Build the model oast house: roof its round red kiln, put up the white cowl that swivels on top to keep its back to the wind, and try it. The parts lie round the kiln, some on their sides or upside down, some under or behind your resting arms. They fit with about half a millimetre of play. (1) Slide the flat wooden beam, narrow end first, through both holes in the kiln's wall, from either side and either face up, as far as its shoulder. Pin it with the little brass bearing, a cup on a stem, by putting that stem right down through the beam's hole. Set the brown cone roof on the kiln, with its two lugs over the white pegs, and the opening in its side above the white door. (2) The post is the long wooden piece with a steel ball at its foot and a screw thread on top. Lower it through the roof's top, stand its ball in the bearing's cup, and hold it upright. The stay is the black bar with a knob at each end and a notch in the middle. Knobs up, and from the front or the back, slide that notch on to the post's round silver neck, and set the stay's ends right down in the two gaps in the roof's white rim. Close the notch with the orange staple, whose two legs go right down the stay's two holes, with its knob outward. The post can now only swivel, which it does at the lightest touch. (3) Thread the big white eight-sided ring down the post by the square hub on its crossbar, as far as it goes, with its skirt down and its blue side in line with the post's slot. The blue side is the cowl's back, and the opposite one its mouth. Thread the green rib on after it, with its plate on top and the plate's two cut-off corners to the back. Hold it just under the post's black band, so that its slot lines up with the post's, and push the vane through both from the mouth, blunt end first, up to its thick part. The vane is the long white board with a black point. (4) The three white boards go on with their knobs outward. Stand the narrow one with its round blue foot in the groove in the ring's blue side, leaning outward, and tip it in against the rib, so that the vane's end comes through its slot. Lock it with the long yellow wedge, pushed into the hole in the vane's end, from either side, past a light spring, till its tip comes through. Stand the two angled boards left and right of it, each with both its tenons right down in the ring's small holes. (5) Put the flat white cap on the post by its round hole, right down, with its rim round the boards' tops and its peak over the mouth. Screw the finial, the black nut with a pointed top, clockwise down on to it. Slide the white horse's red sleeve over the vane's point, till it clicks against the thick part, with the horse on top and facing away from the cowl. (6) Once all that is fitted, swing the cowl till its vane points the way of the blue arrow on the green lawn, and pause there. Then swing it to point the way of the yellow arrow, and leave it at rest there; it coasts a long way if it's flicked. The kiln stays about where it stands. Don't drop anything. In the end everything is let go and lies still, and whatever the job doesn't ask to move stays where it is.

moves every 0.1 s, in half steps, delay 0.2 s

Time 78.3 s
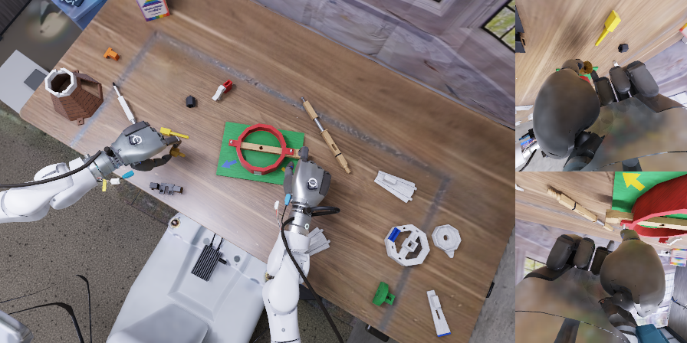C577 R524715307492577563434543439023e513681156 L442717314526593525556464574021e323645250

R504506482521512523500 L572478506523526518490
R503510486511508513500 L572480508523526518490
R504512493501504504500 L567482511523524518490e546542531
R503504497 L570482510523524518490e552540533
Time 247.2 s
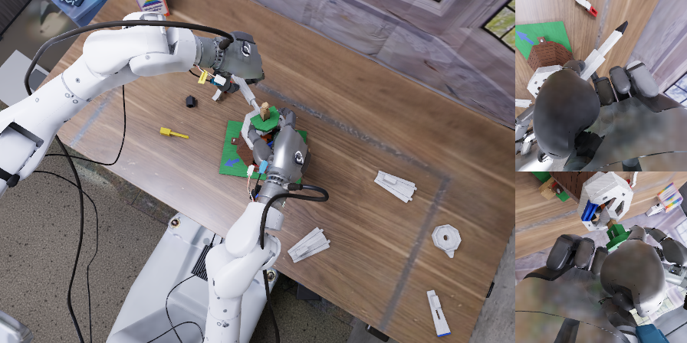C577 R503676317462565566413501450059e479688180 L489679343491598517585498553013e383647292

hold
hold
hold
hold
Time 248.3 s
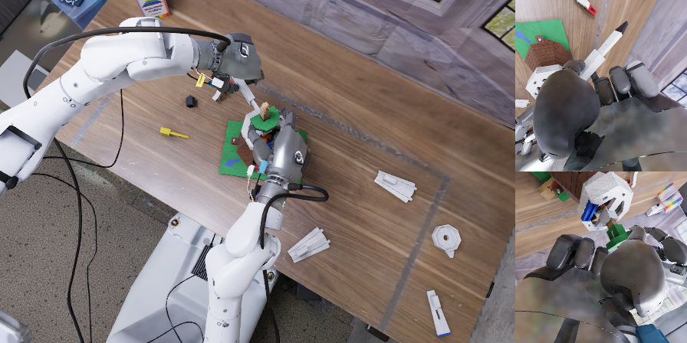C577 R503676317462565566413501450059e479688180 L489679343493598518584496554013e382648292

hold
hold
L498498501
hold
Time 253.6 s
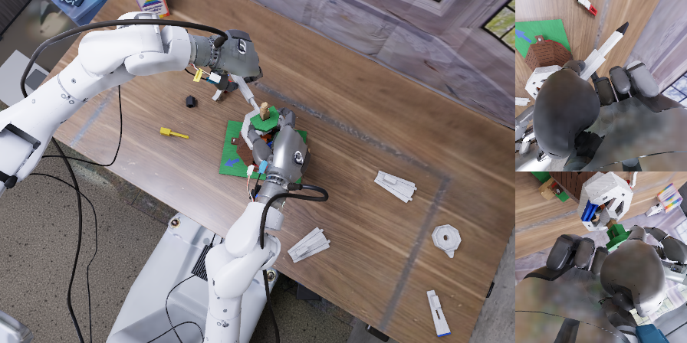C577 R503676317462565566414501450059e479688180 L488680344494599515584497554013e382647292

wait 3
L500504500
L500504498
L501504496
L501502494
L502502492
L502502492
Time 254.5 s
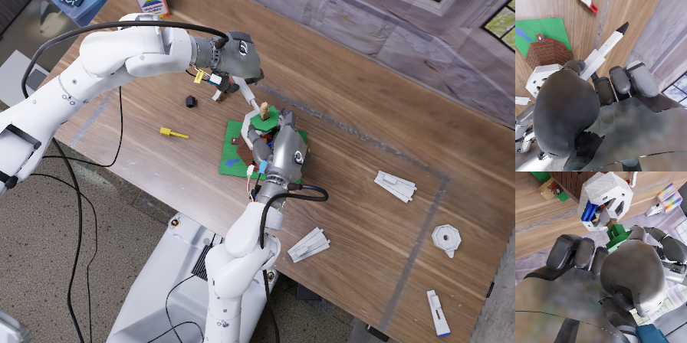C577 R503676317462565566414501450059e479688180 L489680343495599515585496553013e382648292

L504504493
L503504495
L501502494
L502502492e495494503
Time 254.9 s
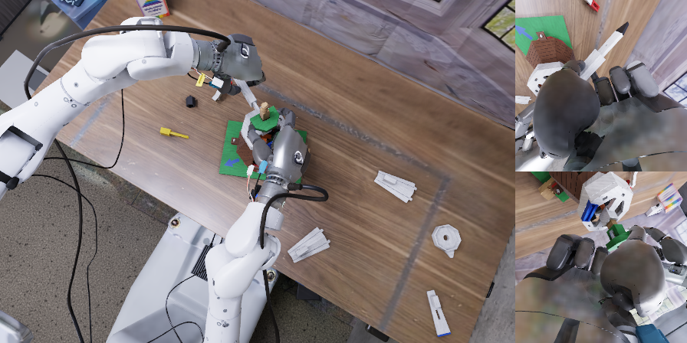C577 R503676317462565566414501450059e479688180 L490680342495599515585496553013e382648292

L502502492e495492503
L501502494
L501502494
hold
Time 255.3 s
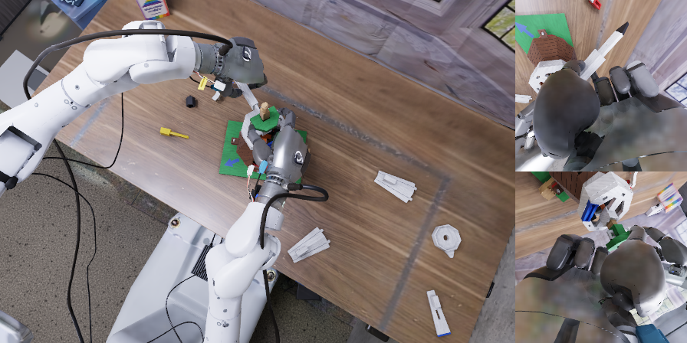C577 R503676317462565566414501450059e479688180 L491680340495599515585496553013e382648292

hold
L498502501
L498502501
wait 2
L501502496
L504502491
L507502487
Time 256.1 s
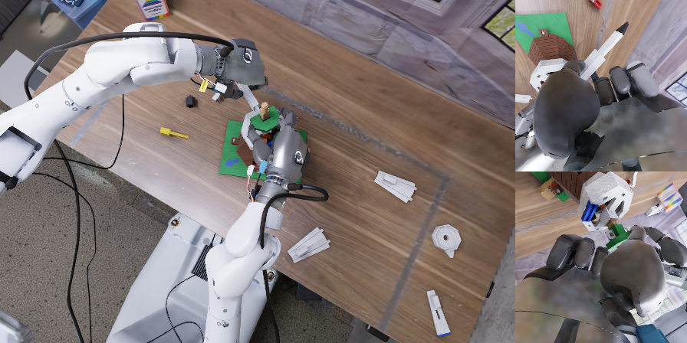C577 R503676317462565566414501450059e479688180 L491680339495599515584496554013e382648292

L510502484
L510502484
L510502484
L508502485
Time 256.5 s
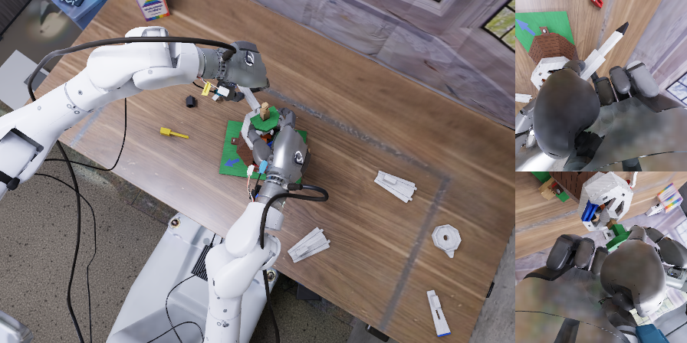C577 R503676317462565566413501450059e479688180 L492680337494599515584497554013e383648291

L507502487e497494503
L505502489e495490505
L500500500
L500500500
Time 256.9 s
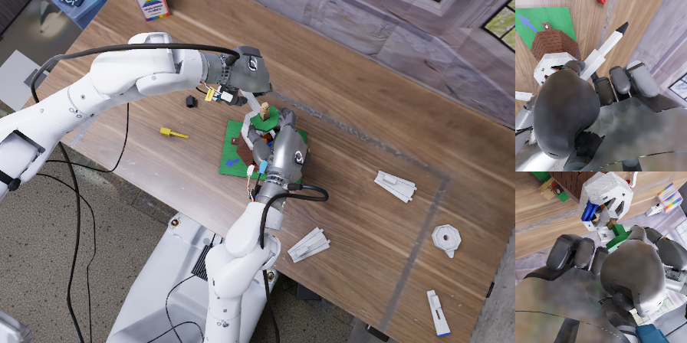C577 R503676317462565566413501450059e479688180 L494680335495599515584497554013e383648291

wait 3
L500498500
L500498498
L500498498
L503498497
L503498497
L503498495
L503498495
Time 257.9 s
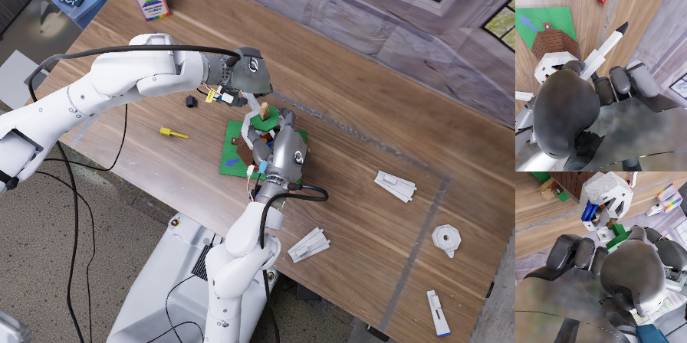C577 R503676317462565566414501450059e479688180 L494680335494599515584497554013e382648292

L503498495
L506498493e495492505
L506498493e495490505
L503498495
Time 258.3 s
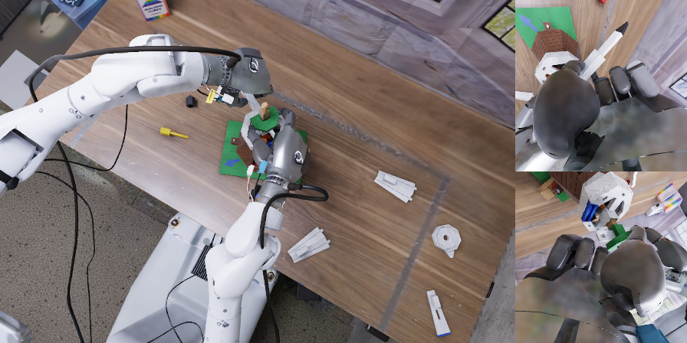C577 R503676317462565566414501450059e479688180 L494680334494599515584497554013e382647292

L503498495
L505498495
L505498495
L505498495
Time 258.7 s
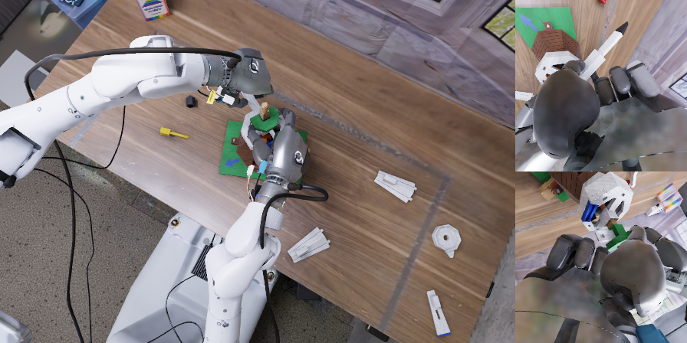C577 R503676317462565566413501450059e479688180 L494680334494599515584497554013e382646292

L503498495
L503498495
L500500500
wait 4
L500500502
L499500504
hold
hold
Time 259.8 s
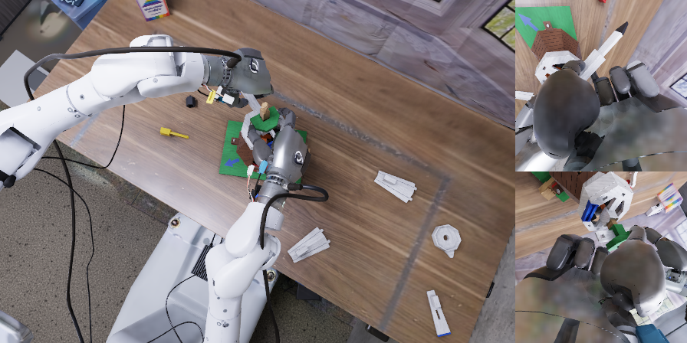C577 R503676317462565566413501450059e479688180 L494680334494599515584497553013e382646292

hold
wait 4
R500500500500500500521
R500500500500500500521
R500500498500500500518
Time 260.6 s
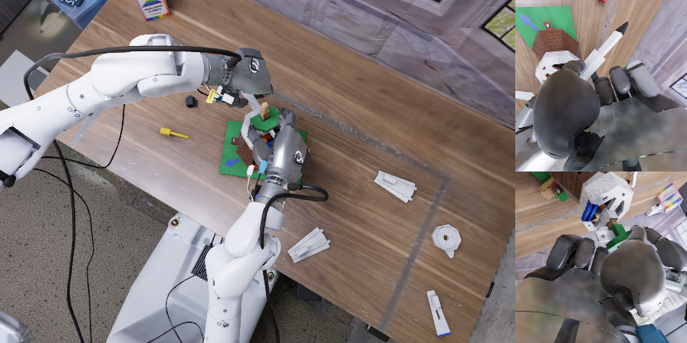C577 R503676317462565566414501450059e479688180 L494680334494599515584497553013e382646293

R502500499
hold
hold
hold
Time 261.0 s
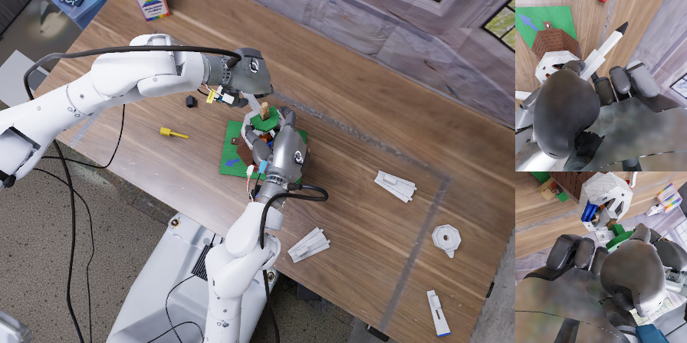C577 R503676317462565566414501450074e480688179 L494680334494599515584497553013e382646293

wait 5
R507488487
R515474473
R534470459
R545474449499502498500
R543482455
R547498457495504497500
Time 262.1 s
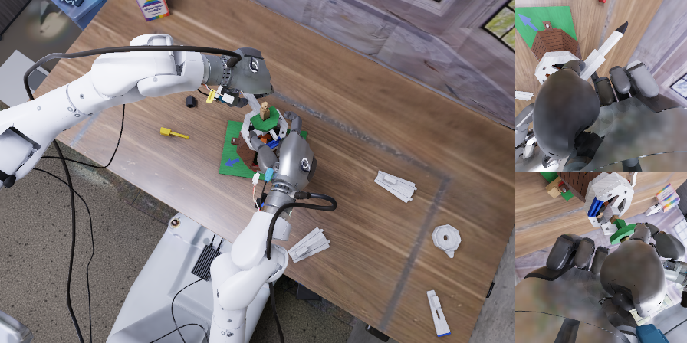C577 R508671310462565565414500449074e482688176 L494680334494599515584497553013e382646293

R551516456493506496500
R558524454491506496500
R538518470494504499500
R540516470495504497500
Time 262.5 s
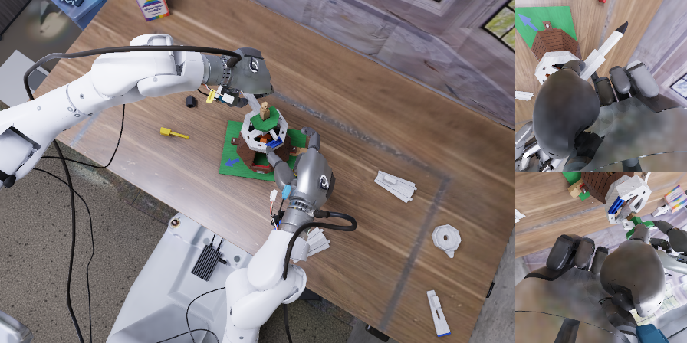C577 R517673301465569563413500451074e486689171 L494680334494599515584497553013e382646293

R546518461493504496500
R558524452491506496500
R540516470494504499500
R540516470494502499494
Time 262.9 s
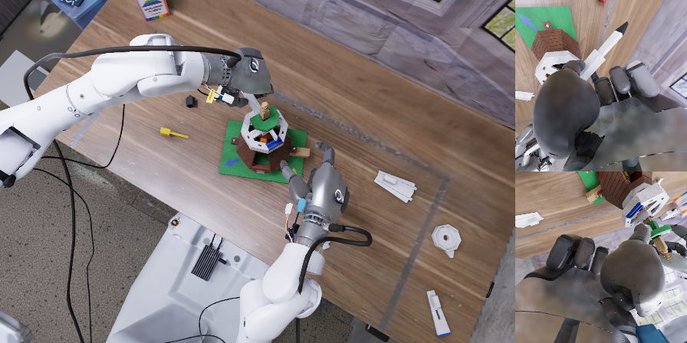C577 R525677294468573561411500454074e489688166 L494680334494599515584497553013e382646293

R546520461493502496494
R561524450491506494500
R538516468495504497500
R540516470494504499495e520494476
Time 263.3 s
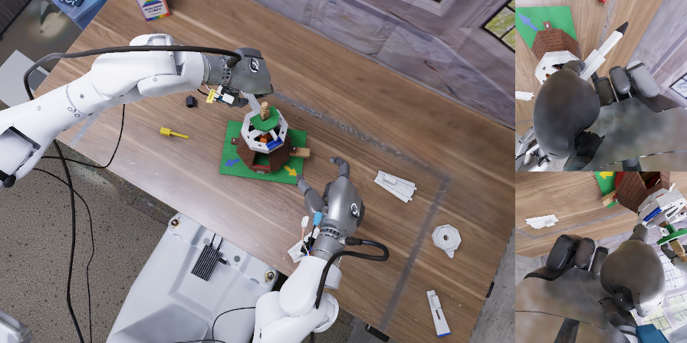C577 R534680287470576558411499455072e492688161 L494680334494599515584497553013e382646293

R545520463492504498495e523492470
R563526451491506496500
R540518468493504496500
R543520467493506496495
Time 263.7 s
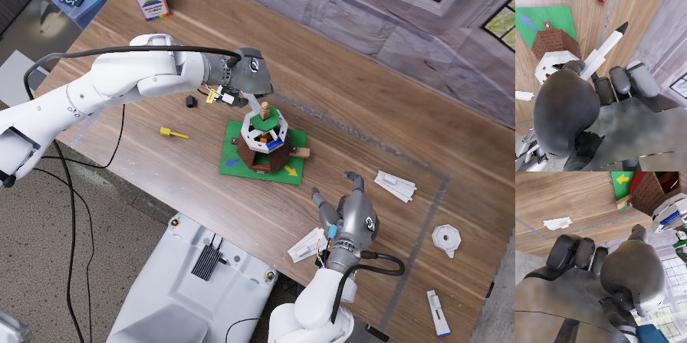C577 R542684280473579555410499457066e495686156 L494680334494599515584497553013e382646293

R546522461492504498495
R558530452490506498500
R543520467493504496500
R540520468492504498495
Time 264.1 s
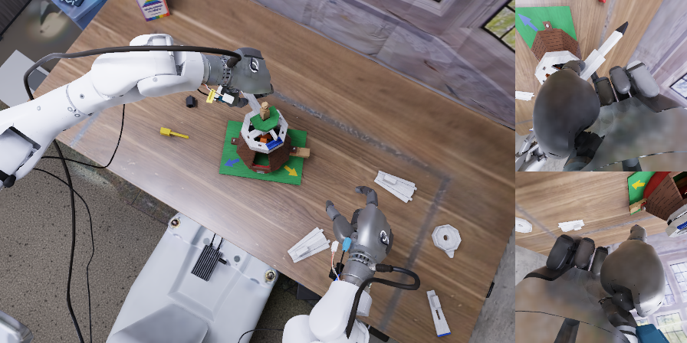C577 R551687273476582552409498460061e497685151 L494680334494599515584497553013e382646293

R546524461492504498495
R560528452491506496500
R543520467495504497500
R541520466494504499495
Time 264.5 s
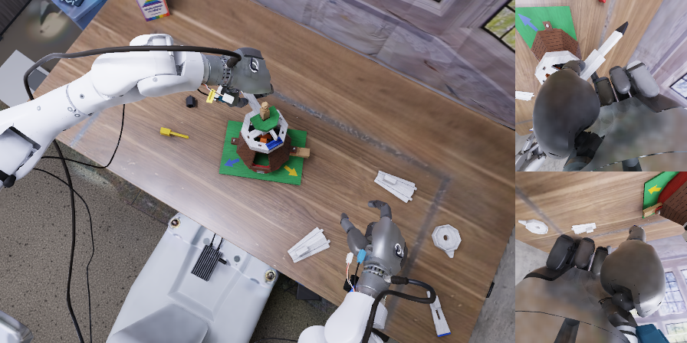C577 R559691266478585548408498461056e499684148 L494680334494599515584497553013e382646293

R546524459492504498495
R561528450489506495500
R540520468492504498500
R538520468494504499495
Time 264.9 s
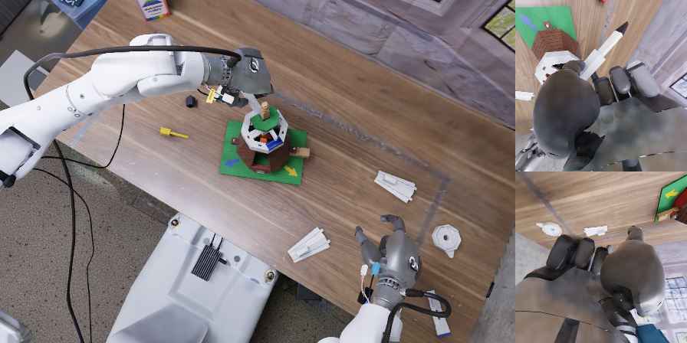C577 R569695258482588544407498464051e501682144 L494680334494599515584497553013e382646293

R546522461492504498495
R561528450491506496500e520484476
R540518468495504497500e515488481
R539522464492504498496
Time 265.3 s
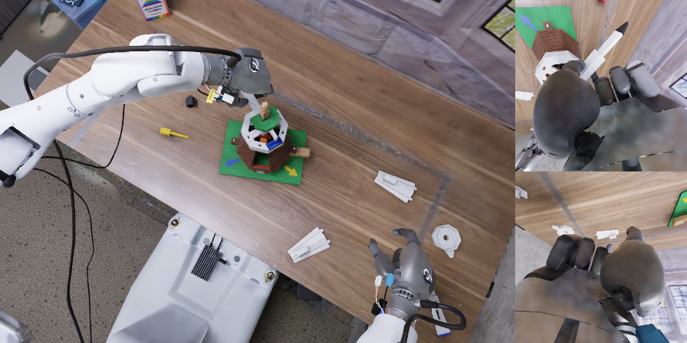C577 R577699252484590540406499466045e504680140 L494680334494599515584497553013e382646293

R546524461492504498500
R559528450490506498500
R541518466492504498500
R541518466493504496495
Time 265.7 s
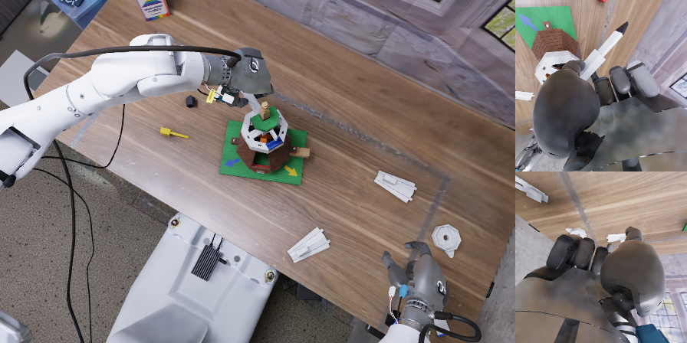C577 R584703245486592536405498468041e506678138 L494680334494599515584497553013e382646293

R546522461493504496495
R556528451490506498500
R538520468494504499500
R540518468494504499496
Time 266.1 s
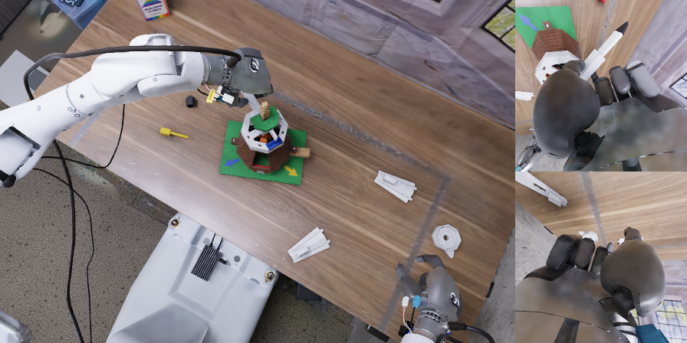C577 R593707238489594531405499470036e508676136 L494680334494599515584497553013e382646293

R546522459492504498495
R559526450491506496500
R538518468495504497500
R538520468494504499500
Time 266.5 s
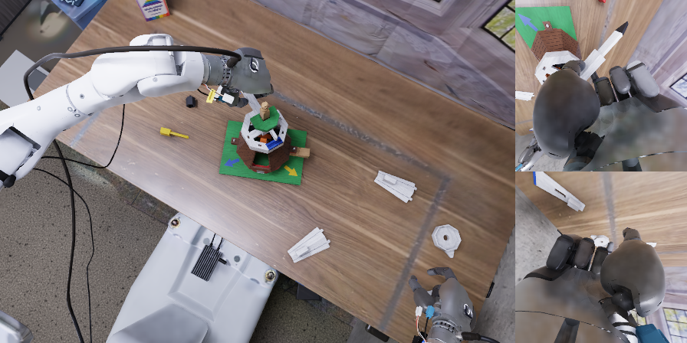C577 R602710231492596527404499473031e511674135 L494680334494599515584497553013e382646293

R546522459492504498500
R556524453492504498500
R540516470495504497500
R533514475495504497500
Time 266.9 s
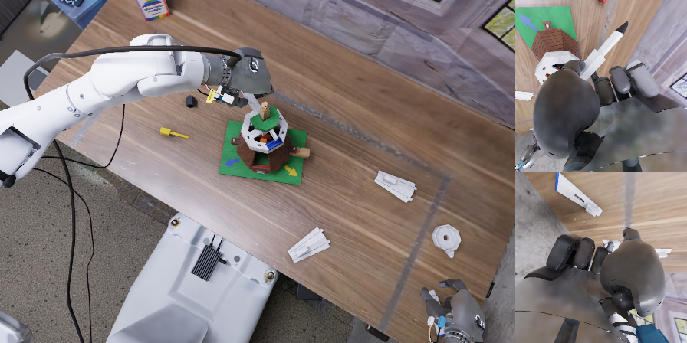C577 R610714224493597523403499474031e514672134 L494680334494599515584497553013e382646293

R530512478e515488495
R528514478496502499500
R524512477
R518512484496502499500
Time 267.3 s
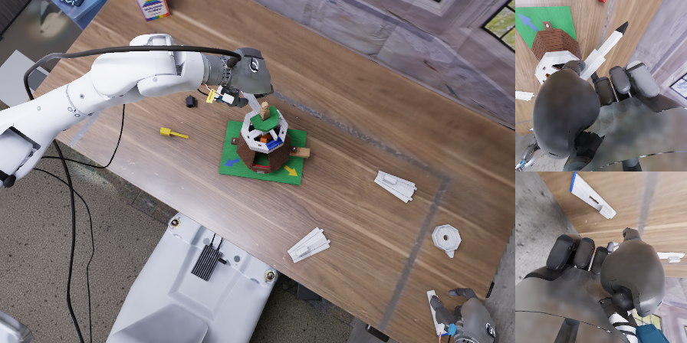C577 R615716220495598520403500476031e516670133 L494680334494599515584497553013e382646293

R516508485
R515506489
R514506491498502500500
R514504491
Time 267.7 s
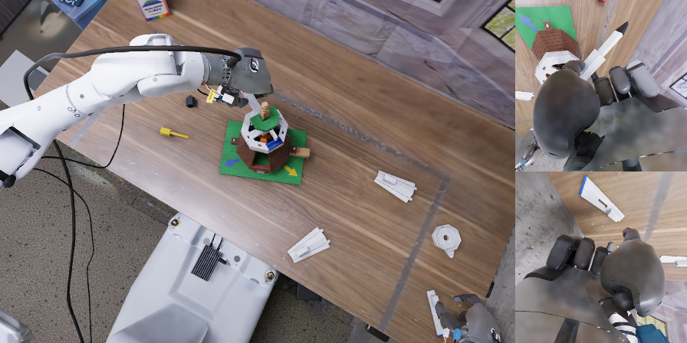C577 R618718217496598518403500476031e517669133 L494680334494599515584497553013e382646293

R514504491
R508504494
R505502497
hold
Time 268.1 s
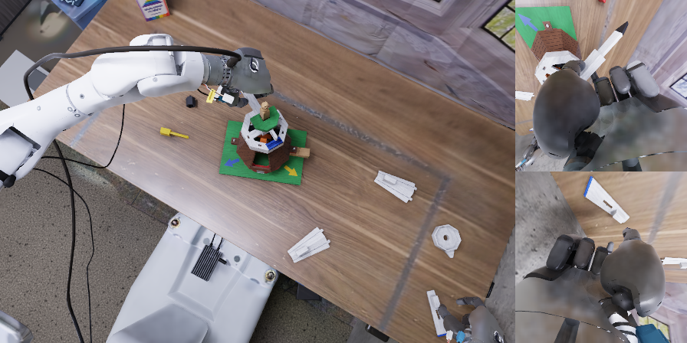C577 R620719215496598517403500477031e518669133 L494680334494599515584497553013e382646293

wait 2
R502530500498502500500
R500554500
R492552500
R492546500
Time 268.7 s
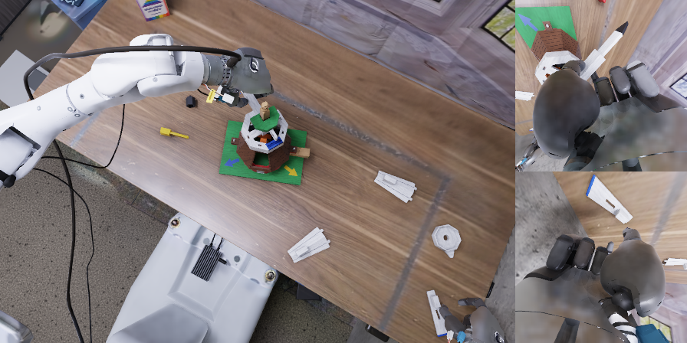C577 R621723215497599517402501478031e518669134 L494680334494599515584497553013e382646293

R498540501
R496542501
R496530501
R497524503
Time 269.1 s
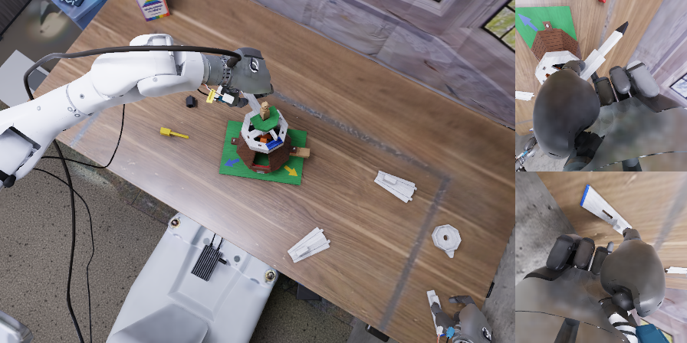C577 R620731215497599517402501478031e517671135 L494680334494599515584497553013e382646293

R497522505
R495522505
R495520503
R497514503
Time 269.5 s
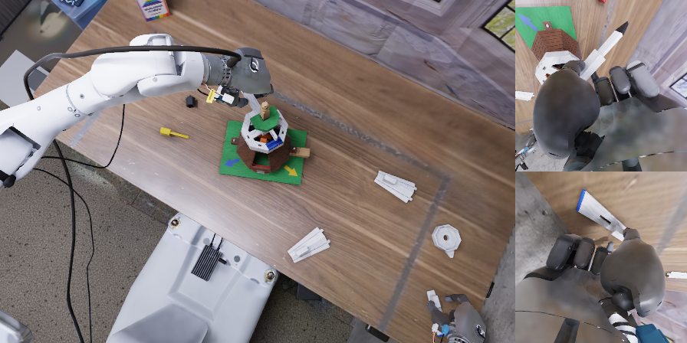C577 R620734215497599517402500478031e517671136 L494680334494599515584497553013e382646293

R497514503
R497516503
R498514501
R498508501500500500470
